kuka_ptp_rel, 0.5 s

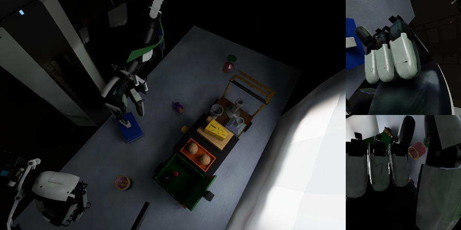R joints -77 -27 36 16 54 -115, 391 -327 150, 25 -24 -94, -71 -71 -1, 24, tips 39 93 67, 40 44 72, 23 74 8, 39 72 -5, 53 72 -17. L joints 49 -64 37 40 -24 127, 296 6 105, 49 -16 -86, -31 -95 0, 46, tips 29 -108 73, 30 -36 77, 20 -74 9, 32 -73 -5, 47 -73 -20. Camera 578 -108 717, -26 32 -91, 77 63 0

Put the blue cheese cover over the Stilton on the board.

R: GRIP(29.4)
L: PTP_REL {A1 1.47, A2 -2.37, A3 -0.92, A4 -4.96, A5 1.03, A6 7.27}
L: GRIP(43.6)
